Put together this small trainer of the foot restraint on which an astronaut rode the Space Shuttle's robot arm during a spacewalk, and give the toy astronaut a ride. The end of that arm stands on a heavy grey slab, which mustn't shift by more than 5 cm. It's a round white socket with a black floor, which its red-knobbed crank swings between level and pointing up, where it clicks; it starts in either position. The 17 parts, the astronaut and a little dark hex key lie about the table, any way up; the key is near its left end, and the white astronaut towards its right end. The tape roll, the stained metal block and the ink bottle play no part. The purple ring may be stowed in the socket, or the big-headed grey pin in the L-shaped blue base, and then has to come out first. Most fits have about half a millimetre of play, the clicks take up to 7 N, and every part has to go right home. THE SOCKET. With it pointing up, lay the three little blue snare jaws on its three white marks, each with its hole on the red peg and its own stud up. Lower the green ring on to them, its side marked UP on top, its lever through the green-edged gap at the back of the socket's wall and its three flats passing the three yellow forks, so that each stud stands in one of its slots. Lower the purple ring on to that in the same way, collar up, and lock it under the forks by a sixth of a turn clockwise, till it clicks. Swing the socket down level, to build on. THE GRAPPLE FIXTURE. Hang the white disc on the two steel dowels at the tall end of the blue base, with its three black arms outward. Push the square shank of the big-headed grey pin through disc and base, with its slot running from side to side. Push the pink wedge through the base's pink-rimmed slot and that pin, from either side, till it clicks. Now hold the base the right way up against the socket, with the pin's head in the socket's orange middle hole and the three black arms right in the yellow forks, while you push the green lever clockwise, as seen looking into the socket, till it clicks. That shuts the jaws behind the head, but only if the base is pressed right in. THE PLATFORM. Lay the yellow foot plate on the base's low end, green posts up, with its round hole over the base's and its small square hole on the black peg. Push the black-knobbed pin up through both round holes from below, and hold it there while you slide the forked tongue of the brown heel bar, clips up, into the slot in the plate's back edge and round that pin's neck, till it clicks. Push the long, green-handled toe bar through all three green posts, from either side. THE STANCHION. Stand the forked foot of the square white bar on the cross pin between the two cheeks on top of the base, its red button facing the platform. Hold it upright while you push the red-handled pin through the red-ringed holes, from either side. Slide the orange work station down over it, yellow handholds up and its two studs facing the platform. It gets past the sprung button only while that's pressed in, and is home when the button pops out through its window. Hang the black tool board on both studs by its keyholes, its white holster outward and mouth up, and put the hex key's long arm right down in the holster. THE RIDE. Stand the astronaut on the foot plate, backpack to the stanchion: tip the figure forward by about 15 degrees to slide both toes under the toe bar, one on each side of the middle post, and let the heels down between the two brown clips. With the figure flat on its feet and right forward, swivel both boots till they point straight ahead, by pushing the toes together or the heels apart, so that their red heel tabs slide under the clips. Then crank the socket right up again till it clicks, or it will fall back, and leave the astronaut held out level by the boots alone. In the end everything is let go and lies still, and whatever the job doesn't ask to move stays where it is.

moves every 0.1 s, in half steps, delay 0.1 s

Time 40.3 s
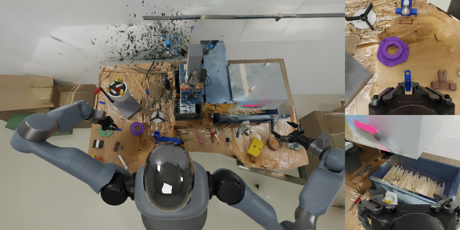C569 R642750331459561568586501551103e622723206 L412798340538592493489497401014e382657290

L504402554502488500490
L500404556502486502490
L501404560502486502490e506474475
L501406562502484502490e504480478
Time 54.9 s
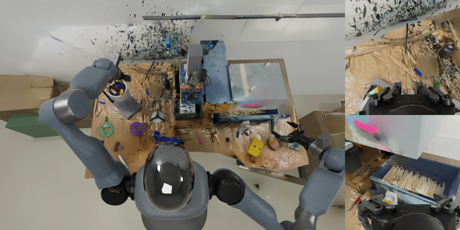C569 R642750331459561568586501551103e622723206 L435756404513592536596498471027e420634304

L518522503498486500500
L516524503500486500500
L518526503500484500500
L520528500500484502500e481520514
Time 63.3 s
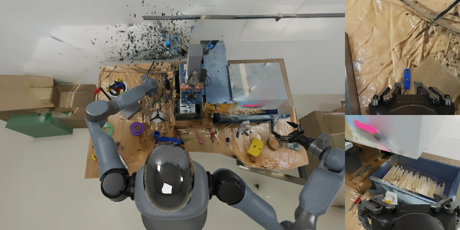C569 R642750331459561568586501551103e622723206 L455819416484592535589499545027e411713329

L500504500
L500504500
L500500500
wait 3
L500500500500500500473
L500500500500500500473
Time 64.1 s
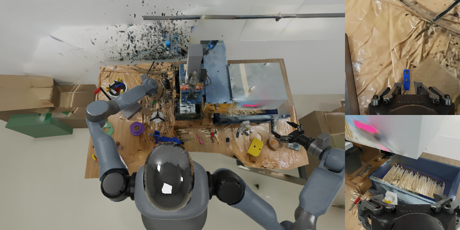C569 R642750331459561568586501551103e622723206 L455819416484592535589499545023e411713329

L500500500500500500482
L500500500500500500487
L500500500500500500487
L500500500500500500487
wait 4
L494456506506504506490
L489412515513506513490
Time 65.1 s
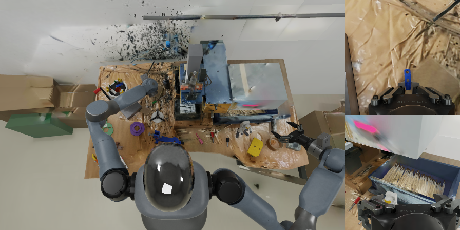C569 R642750331459561568586501551103e622723206 L454818416482592536589500545014e411711329

L488392529521510518490
L490402531524514522490
L484418525524516526490
L486420529526516526490
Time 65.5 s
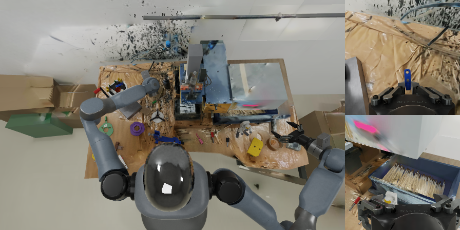C569 R642750331459561568586501551103e622723206 L451800421473583549592507539014e408704329

L488422525526514524490
L488422525524514524490e502454502
L490420525524514526490e506452502
L492416525526514526490
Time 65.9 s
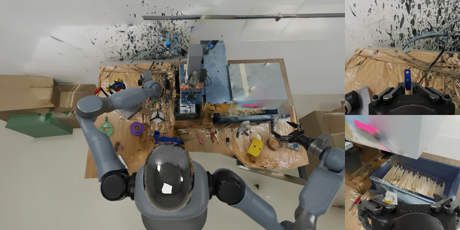C569 R642750331459561568586501551103e622723206 L447784427465566566593518532014e408696329

L498420520526514524490
L496422520524514524490
L499420518524514526490
L503418516526516526490
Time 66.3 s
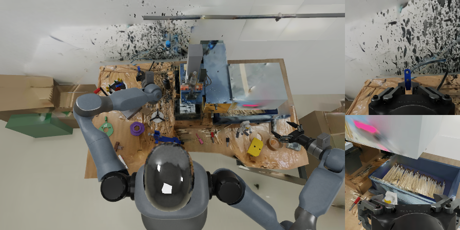C569 R642750331459561568586501551103e622723206 L445766432461543582591532527014e409689329

L507422513524516524490
L503424512524514524490e512460499
L507420512526514526490e514460501
L511420509526516526490
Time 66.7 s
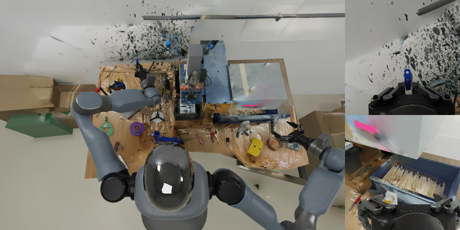C569 R642750331459561568586501551103e622723206 L446752435464523590588542524014e410683328

L511424507524514526490
L510424505524514526490
L518424503524516524490
L516428499524514524490
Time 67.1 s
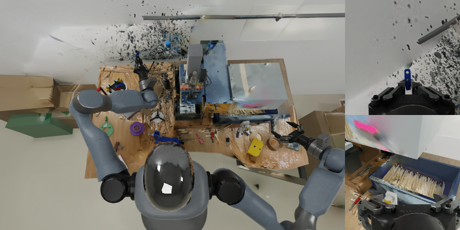C569 R642750331459561568586501551103e622723206 L448737436472500596581554523014e412678328

L520430496524514526490
L520432494524514526490
L519432492524516526490
L521432492524516526490e483494489
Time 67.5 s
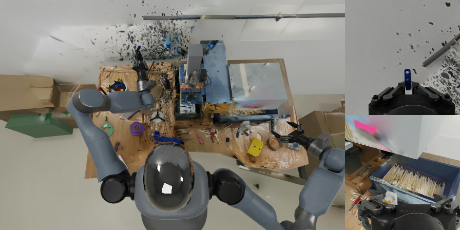C569 R642750331459561568586501551103e622723206 L452723435484479597572564526014e412674327

L523436490522514524490e475502488
L519442486522512524490
L525446484524514526490
L523444484524514526490e475504488
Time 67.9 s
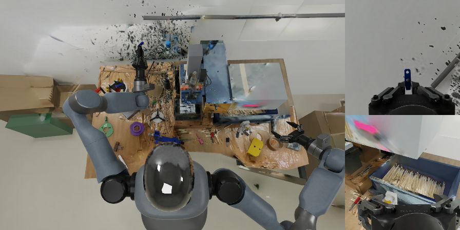C569 R642750331459561568586501551103e622723206 L458711433501462592562573529014e409673326

L525448484524514526490e463512483
L519454483522514524490
L527458480522514526490
L524454478522514526490e469506482
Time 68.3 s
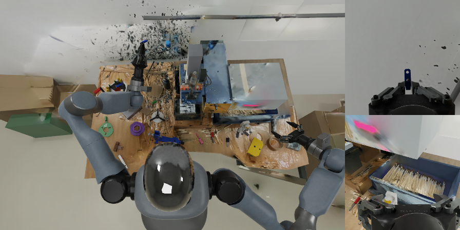C569 R642750331459561568586501551103e622723206 L464700428522448582549579537014e404673323

L526458476522514526490e458514479
L516466477522512524490
L526472474522514526490
L524470474524514526490e475506484
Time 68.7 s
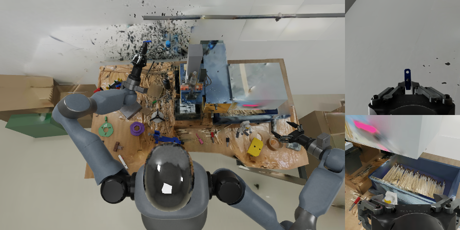C569 R642750331459561568586501551103e622723206 L470694422541442570538581545014e400674320

L520474478520512523490e464518481
L505484488513506515490
L511488487511506513490
L511488487511506513490e479514486
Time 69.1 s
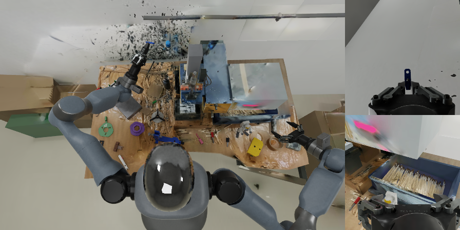C569 R642750331459561568586501551103e622723206 L474691418554441560530580551014e395675317

L507488491507504508490e471524484
L500492496504502504490
L509496489507506508490
L509494489509506509490e485514491
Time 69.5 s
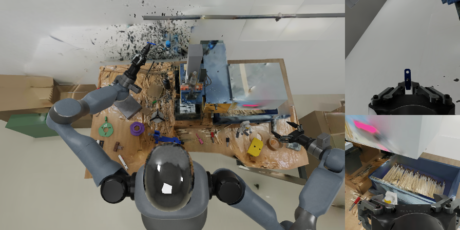C569 R642750331459561568586501551103e622723206 L475690416560442556527580554014e392677315

L507490491509504509490e479518488
L502492494506502506490
L504494494506502506490
L506496494504504506490
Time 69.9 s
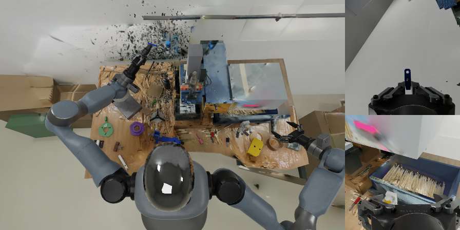C569 R642750331459561568586501551103e622723206 L477689415564443552525579557014e390679314

L505496492505504508490e485514489
L505494492507504508490e483518487
L500494494506502506490
L506498494507504508490
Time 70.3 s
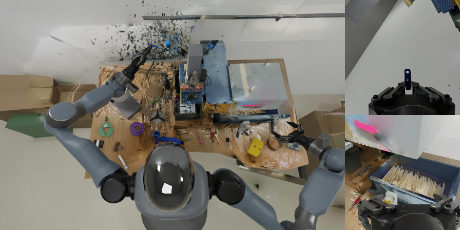C569 R642750331459561568586501551103e622723206 L478688413568444547522577559014e388681312

L505496492507504508490
L503494492507504508490e489508493
L505494492507504508490e487512491
L502496496504502506490
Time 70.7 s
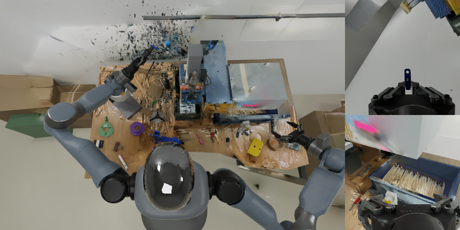C569 R642750331459561568586501551103e622723206 L479688411572446543520576562014e388681312

L504500496
hold
L500496498
L500496498
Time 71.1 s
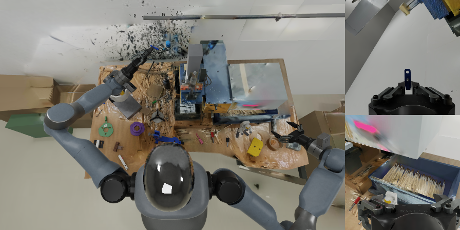C569 R642750331459561568586501551103e622723206 L479688411574447542519576562014e387682311

L500496500
hold
hold
L507500487509506509490
L512502477515510519490
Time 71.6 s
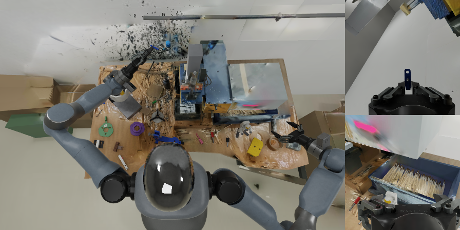C569 R642750331459561568586501551103e622723206 L480689409576448539518575564014e387681311

L507500483513508517490
L507502483514508519490
L510506477516510523490e493500492
L507500483513508517490e489508491
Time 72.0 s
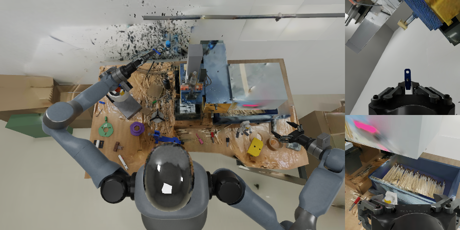C569 R642750331459561568586501551103e622723206 L483690404586458528511570571014e387679311

L501504486513508515490
L506516479514510521490
L503508484513508517490
L501506484513508517490
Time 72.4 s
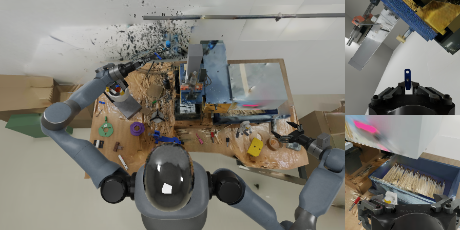C569 R642750331459561568586501551103e622723206 L484692401592466520508565576014e387678310

L502518480514510521490e496500496
L501510484513508517490e494506494
L497510488513506515490
L497520482514510521490
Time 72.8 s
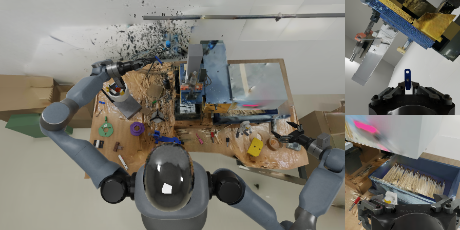C569 R642750331459561568586501551103e622723206 L484694397597477511505558581014e386677309

L497514484512508519490
L497512488513508517490e498498498
L497520482514510521490e498502498
L493514487511508517490
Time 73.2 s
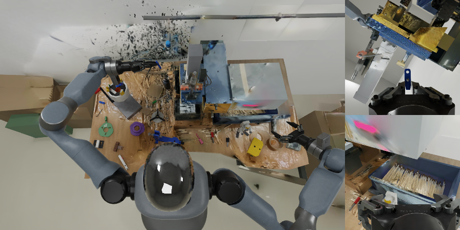C569 R642750331459561568586501551103e622723206 L484699393600492502502550586014e387675309

L491514489511508515490
L491520487514510519490
L491522487514508519490
L489518489514508519490e500496498
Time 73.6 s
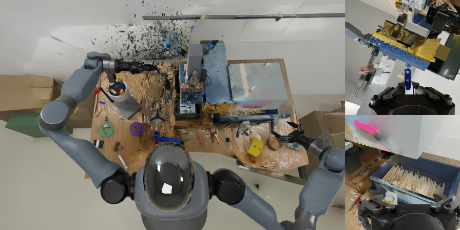C569 R642750331459561568586501551103e622723206 L482704390600507495501542591014e388673309

L489522487512510519490e500500500
L487518491511508517490
L494512494507504510490
L494508494509506511490
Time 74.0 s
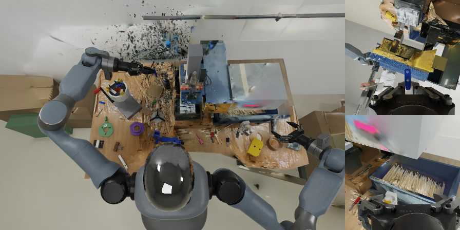C569 R642750331459561568586501551103e622723206 L480708388598519491501536593014e388672309

L487520491511508517490
L485520491512508519490
L489512493507506512490
L491512493507506512490e498502500
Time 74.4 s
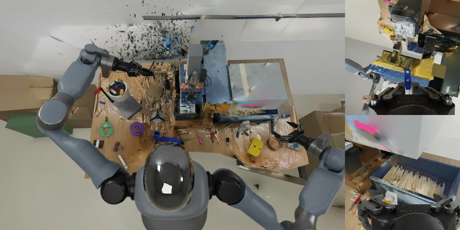C569 R642750331459561568586501551103e622723206 L478712386594531488503529596013e389669309

L485522493509508515490e500500498
L485520493511508515490
L490516495507506512490
L488512495507506512490
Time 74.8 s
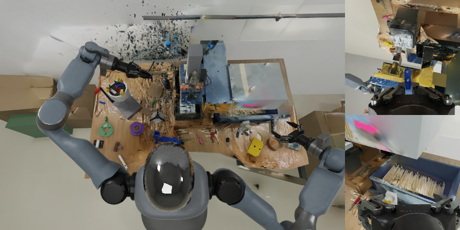C569 R642750331459561568586501551103e622723206 L475716385590542486505523597013e390668309

L484520495509508517490
L480518496511508517490
L486512495509506513490
L484516495507506513490
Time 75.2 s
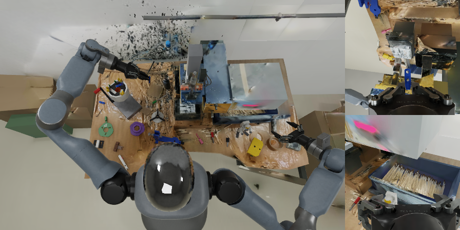C569 R642750331459561568586501551103e622723206 L471720384584553485507517598013e391665308

L484520495507508515490
L482520495509508517490
L482516495509506515490
L484514495507506513490
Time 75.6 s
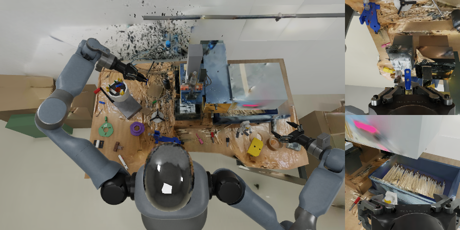C569 R642750331459561568586501551103e622723206 L468724383577562485510512599013e392662308

L482518495507508515490
L480518496509508517490
L482514495509506513490
L482516497507506513490
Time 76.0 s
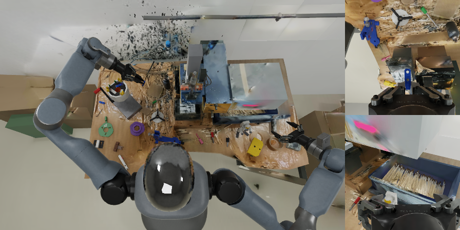C569 R642750331459561568586501551103e622723206 L463727383568572486514506599013e394659307

L478518498507508515490e516474499
L478516500507508515490e520470496
L478514500507506515490
L476516500507506515490
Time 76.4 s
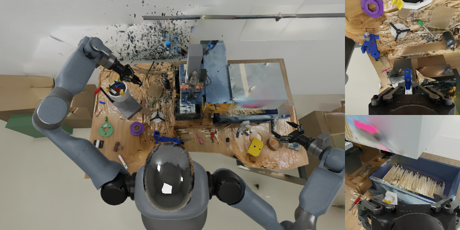C569 R642750331459561568586501551103e622723206 L459730383560579487517503598013e396655306

L478514500509508515490
L478516500509508517490
L478514498507506515490
L478514498507506515490e520472494
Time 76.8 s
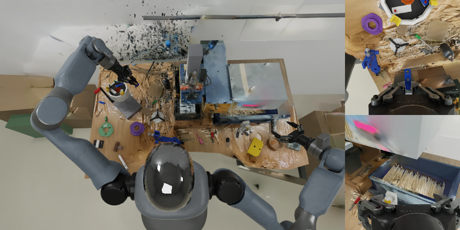C569 R642750331459561568586501551103e622723206 L453734383548587490522499597013e398651305

L476514500507508515490e524468494
L476512500507508517490
L474514502507506517490
L476512500507506515490
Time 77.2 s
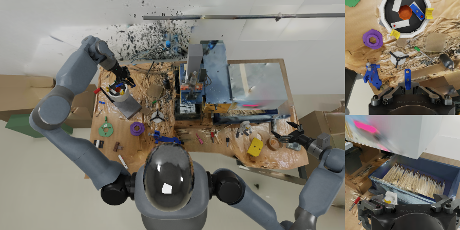C569 R642750331459561568586501551103e622723206 L447737384537593493527496596013e401646303

L476514500507508515490
L474512500507508515490e524474494
L476512500507506515490e528472494
L486506499503504510490
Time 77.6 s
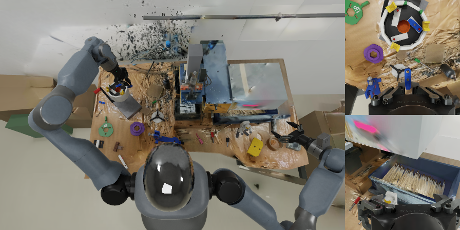C569 R642750331459561568586501551103e622723206 L442739384527596497532494595013e403643302

L484508499503504510490
L476510502505506514490
L474510502507508515490
L476510502507508515490e526478494
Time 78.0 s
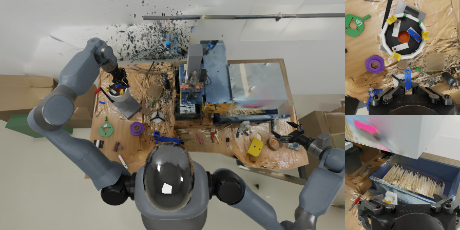C569 R642750331459561568586501551103e622723206 L438741385519598500536494593013e406640301

L486508499503504510490e524482498
L484506499503504510490
L476508502505504514490
L474508502505506516490
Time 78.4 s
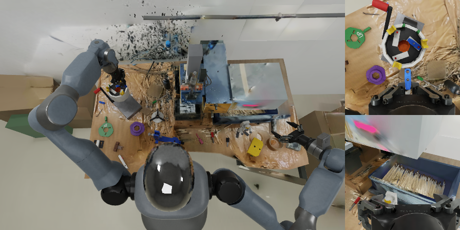C569 R642750331459561568586501551103e622723206 L433742386508600504540493591013e410637300

L474510502505508516490
L484506499503504510490
L486506499503504510490
L478506504507506515490
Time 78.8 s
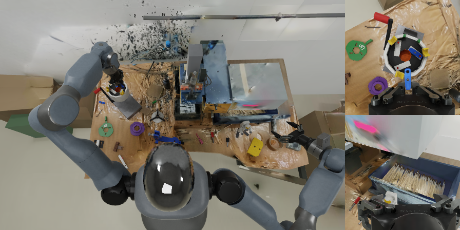C569 R642750331459561568586501551103e622723206 L429743387500600506544494590014e412635299

L474508502507506517490
L474508500505506516490
L484508499503504508490
L486506499503504508490
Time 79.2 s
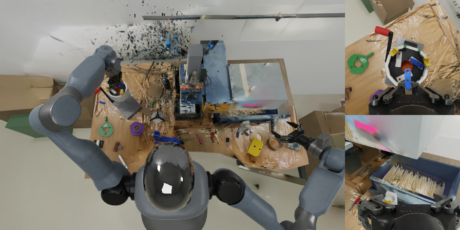C569 R642750331459561568586501551103e622723206 L423745388490599512548495587014e414633299

L482506501503504512490e518490499
L482506501503504514490
L482506501503504512490
L482506501503504510490
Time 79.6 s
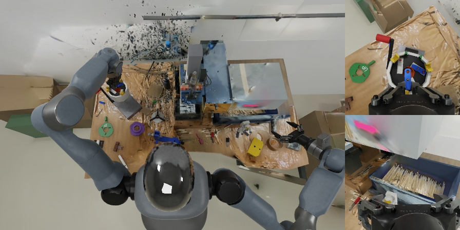C569 R642750331459561568586501551103e622723206 L420746389482597515551496586014e417631299

L484506501503504510490
L492504499502502506490
L494506498502502504490
L492508499502502504490
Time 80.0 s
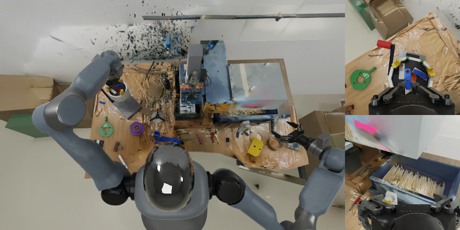C569 R642750331459561568586501551103e622723206 L417747389478596517553497585014e418631298

L492510499500502504490
L494508498500502506490
L494508500
L494512498500502504490
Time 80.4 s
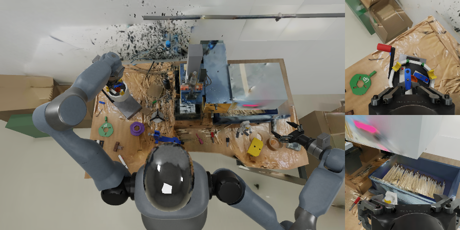C569 R642750331459561568586501551103e622723206 L416747389475595519554497584014e418631298

L492512499
L494512496500502504490
L492510499500502506490
L494510496
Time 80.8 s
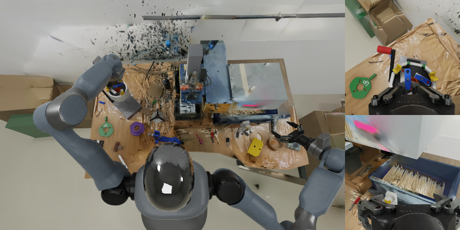C569 R642750331459561568586501551103e622723206 L414749390472594521555498583014e419631299

L494512498500502504490e496504504
L492512499
L498512498500502504490
L498508498
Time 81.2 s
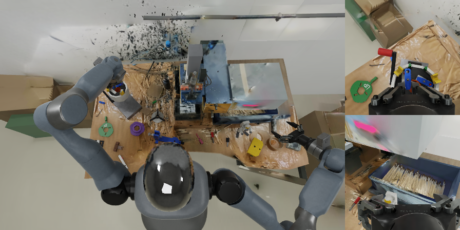C569 R642750331459561568586501551103e622723206 L413750390470593522556499583014e419631299

L500508496
L498506498
L500504498
L500504498
L500504498
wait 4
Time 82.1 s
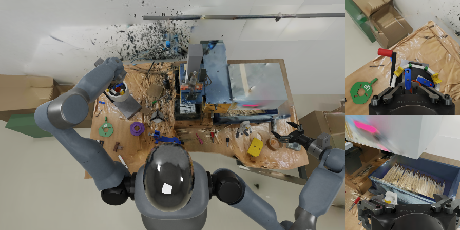C569 R642750331459561568586501551103e622723206 L413751390469593522557499582014e419631300

hold
L500510500
L500518500502498500490
L500516498
L502514496
L502514498
